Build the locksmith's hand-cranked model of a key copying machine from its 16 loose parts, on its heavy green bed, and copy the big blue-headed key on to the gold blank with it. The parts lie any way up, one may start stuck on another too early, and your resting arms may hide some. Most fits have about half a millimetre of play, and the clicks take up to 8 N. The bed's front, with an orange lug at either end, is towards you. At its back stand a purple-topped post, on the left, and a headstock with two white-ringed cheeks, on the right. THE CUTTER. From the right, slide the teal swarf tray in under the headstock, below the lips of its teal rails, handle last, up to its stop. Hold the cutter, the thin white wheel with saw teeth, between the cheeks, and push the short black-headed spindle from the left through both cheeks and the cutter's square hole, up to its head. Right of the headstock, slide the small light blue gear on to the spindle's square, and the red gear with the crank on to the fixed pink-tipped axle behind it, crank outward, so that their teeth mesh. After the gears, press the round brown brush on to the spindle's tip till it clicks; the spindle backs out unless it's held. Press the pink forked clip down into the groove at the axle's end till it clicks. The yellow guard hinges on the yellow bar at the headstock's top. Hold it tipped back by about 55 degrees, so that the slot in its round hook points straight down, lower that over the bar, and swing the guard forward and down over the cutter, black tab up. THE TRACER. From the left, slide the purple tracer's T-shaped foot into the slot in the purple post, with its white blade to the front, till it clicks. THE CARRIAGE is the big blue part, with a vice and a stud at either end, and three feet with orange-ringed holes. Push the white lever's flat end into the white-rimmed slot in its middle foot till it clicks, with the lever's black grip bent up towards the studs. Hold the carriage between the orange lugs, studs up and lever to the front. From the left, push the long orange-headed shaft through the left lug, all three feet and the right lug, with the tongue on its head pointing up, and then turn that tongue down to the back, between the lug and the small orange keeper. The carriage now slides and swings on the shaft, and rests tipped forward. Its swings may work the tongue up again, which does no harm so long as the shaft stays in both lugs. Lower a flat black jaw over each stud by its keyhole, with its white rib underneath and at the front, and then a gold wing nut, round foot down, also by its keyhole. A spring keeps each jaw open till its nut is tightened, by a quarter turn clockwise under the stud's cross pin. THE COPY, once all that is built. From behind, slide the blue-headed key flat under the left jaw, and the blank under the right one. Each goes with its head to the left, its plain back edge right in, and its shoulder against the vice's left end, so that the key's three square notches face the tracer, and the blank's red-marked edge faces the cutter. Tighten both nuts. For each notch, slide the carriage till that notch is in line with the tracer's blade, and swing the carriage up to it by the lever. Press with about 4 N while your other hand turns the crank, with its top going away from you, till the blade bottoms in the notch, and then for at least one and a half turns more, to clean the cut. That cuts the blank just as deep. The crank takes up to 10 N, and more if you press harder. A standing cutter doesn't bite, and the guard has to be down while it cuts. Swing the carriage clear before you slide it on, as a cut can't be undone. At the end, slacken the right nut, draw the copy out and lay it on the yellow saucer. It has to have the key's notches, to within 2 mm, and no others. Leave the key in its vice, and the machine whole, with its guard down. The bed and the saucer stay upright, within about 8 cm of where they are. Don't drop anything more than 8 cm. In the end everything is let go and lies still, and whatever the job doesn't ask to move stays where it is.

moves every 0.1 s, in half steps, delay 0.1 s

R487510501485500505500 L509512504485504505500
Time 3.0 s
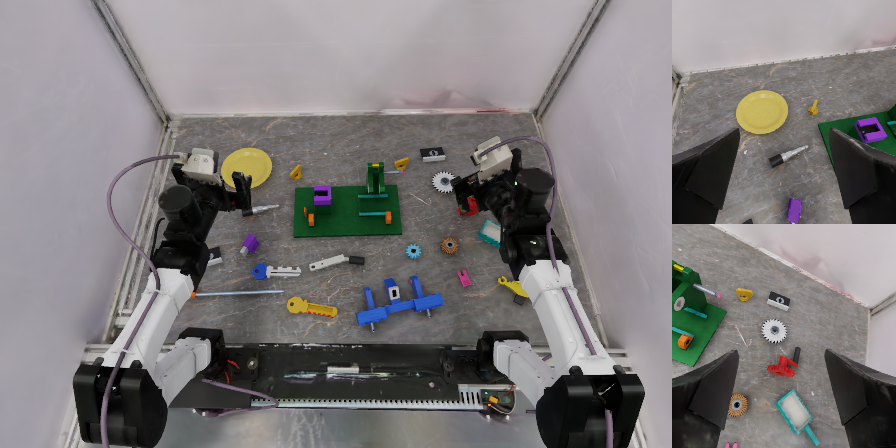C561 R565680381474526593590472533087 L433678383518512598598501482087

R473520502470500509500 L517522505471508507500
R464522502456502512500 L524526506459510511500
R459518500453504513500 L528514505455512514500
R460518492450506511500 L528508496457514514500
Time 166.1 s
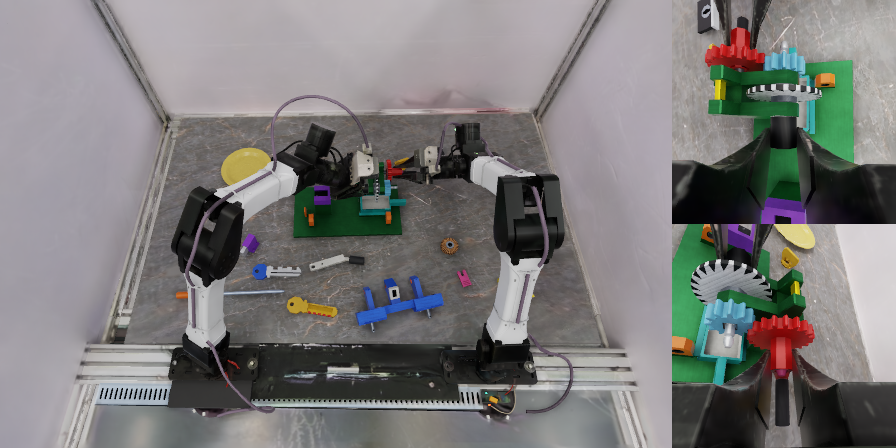C561 R526714407402520510499454589019 L508712392581557516504522403024

hold
hold
R493500501
R488500502
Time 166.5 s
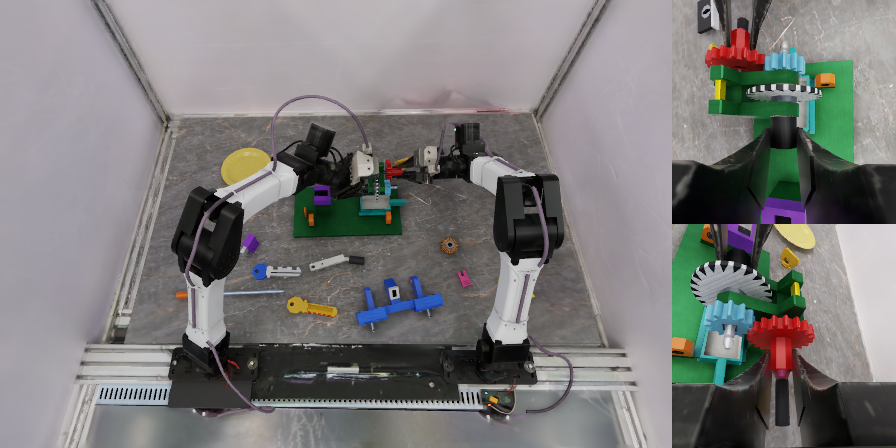C561 R526714407402520510500454589019 L508712392581557516504522403024

R484500502
R485500500
R491500501
R493500501
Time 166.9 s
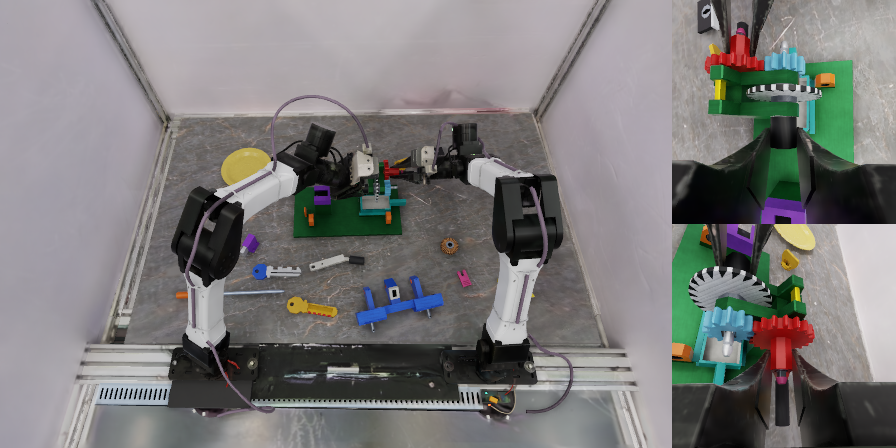C561 R525714407402520510500454589019 L508712392581557516504522403024

R494502499
R494502499
R497500501
R506500502
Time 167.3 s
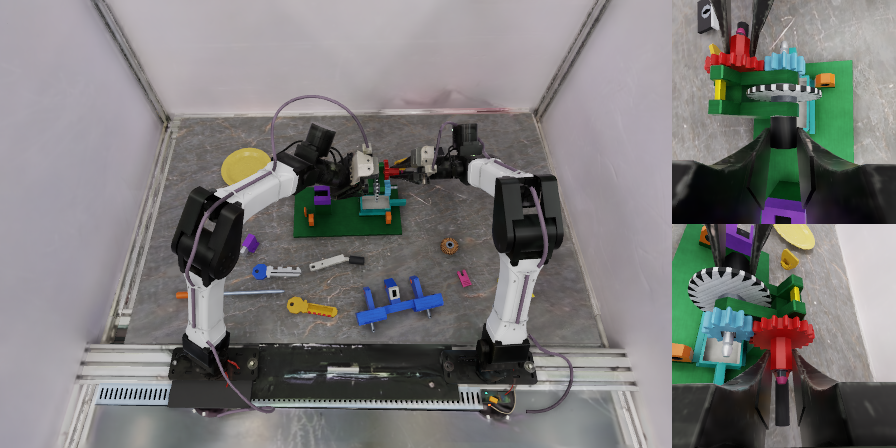C561 R525714407403520510500455589019 L508712392581557516504522403024

R506500502
R506500502
R506500502
R506500502
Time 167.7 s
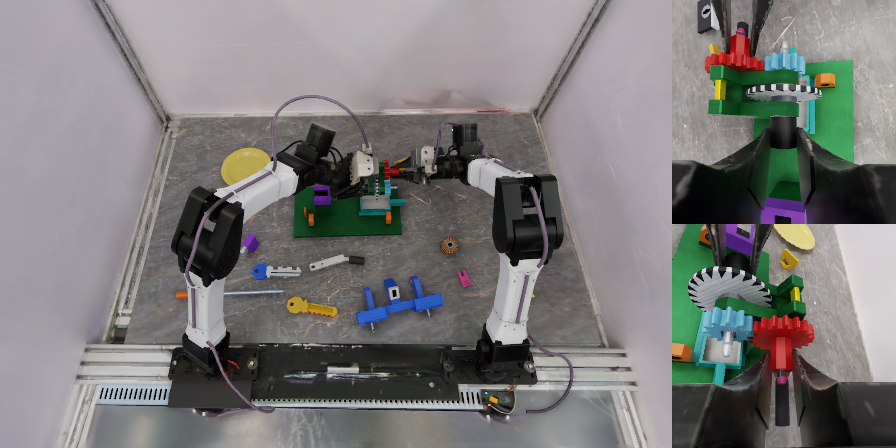C561 R525714407403520510500454589019 L508712392581557516504522403024

R506500502
R506500502
R506500502
R504502502
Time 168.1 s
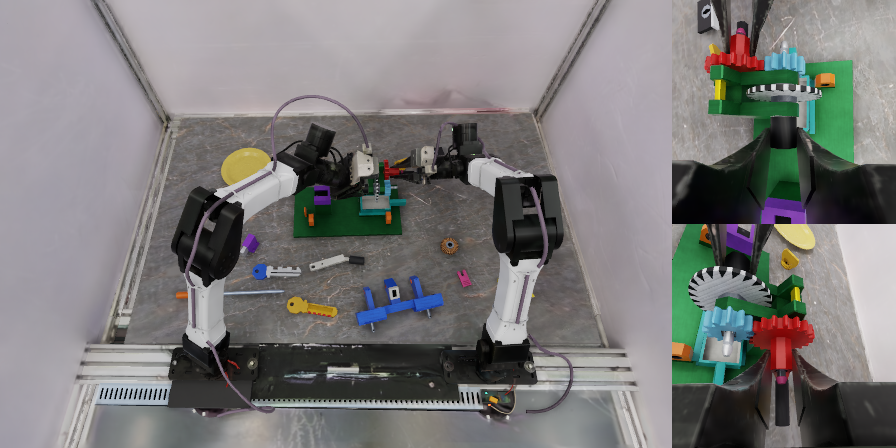C561 R525714407403521510500454589019 L508712392581557516504522403024

hold
hold
hold
R498500499499498502517
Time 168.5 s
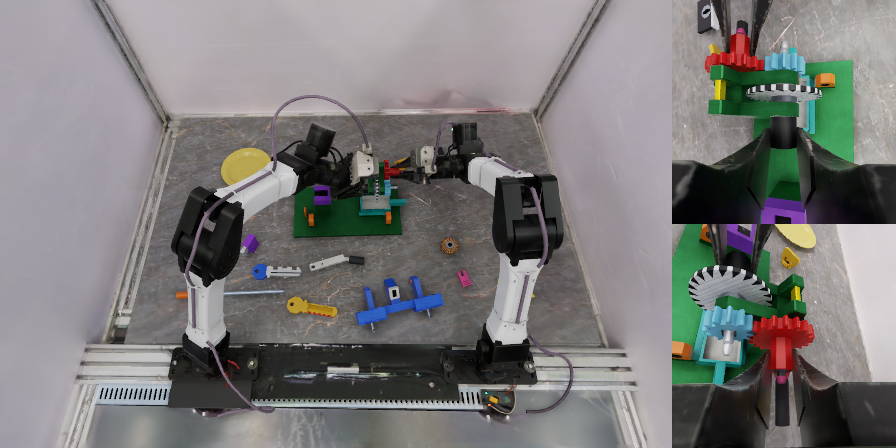C561 R525714407403521510499454589019 L508712392581557516504522403024

R498500499499498502517
R498500499499498502516
R500508500
R501514498
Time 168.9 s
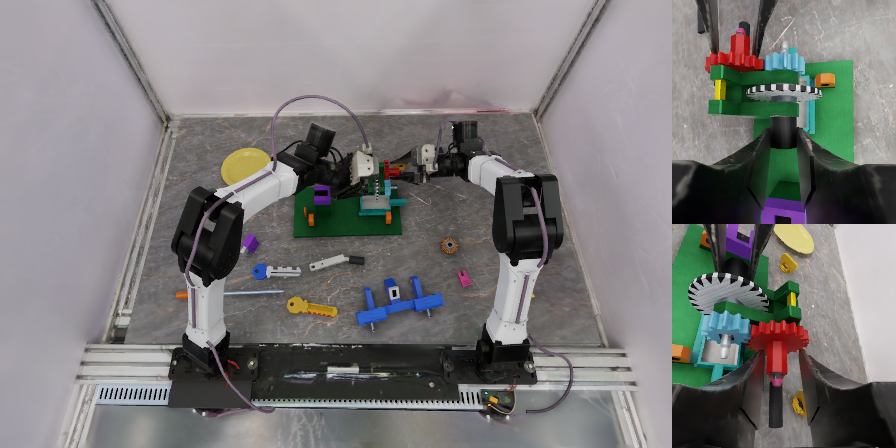C561 R525713407402519509499453588035 L508712392581557516504522403024

R503514499
R502514501
R502512501
R502510501
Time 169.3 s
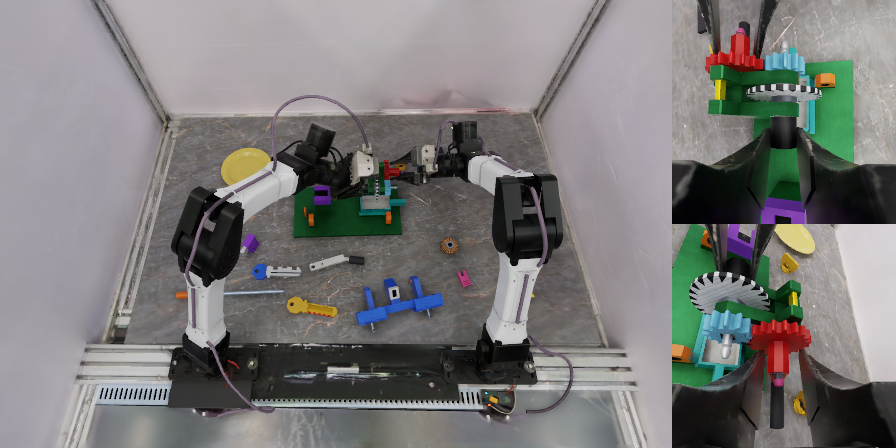C561 R524713407402519508499454589035 L508712392581557516504522403024

R502506501
hold
hold
R523504497498500499531
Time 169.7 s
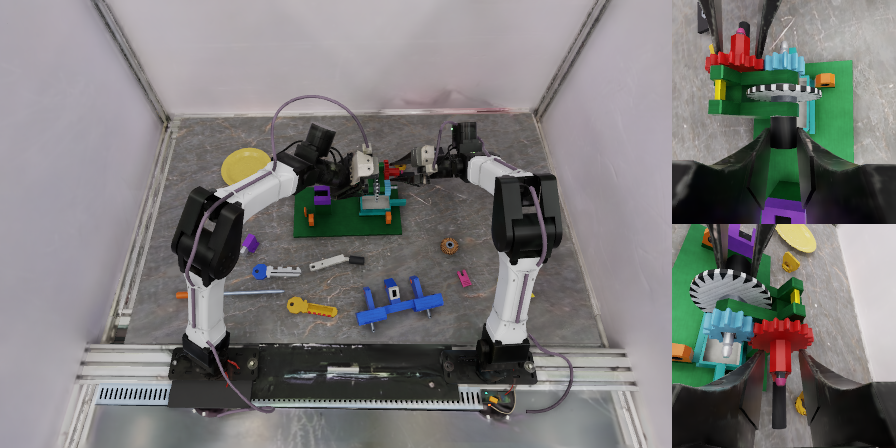C561 R524714407402519508499454589035 L508712392581557516504522403024

R546504494496500498531
R565508491487504495523
R577508487481508490500
R556512471468510482500
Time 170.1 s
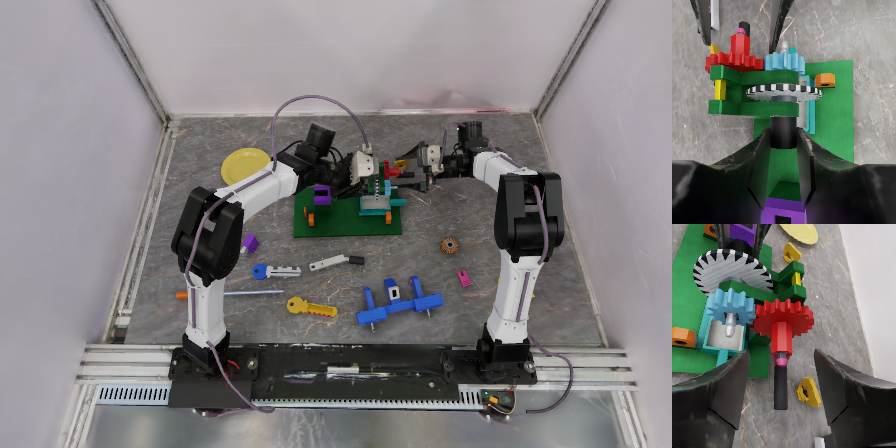C561 R530715407403522509499456590065 L508712392581557516504522403024

R530516461460512477500
R514520456455514472500
R512514457457518469500
R514502456457524469500
